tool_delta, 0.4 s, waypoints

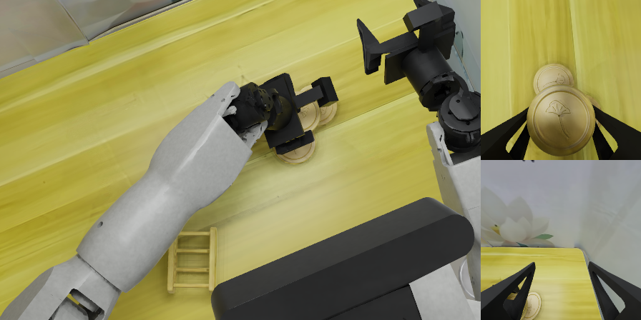R 221 993 394, -36 34 87, 92 -2 39, 89. L 101 1215 294, 46 88 15, 32 0 -95, 79. Camera 1249, 0 98 17, 100 0 0

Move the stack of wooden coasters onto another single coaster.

R500500500500500500499 L506500499499502501489
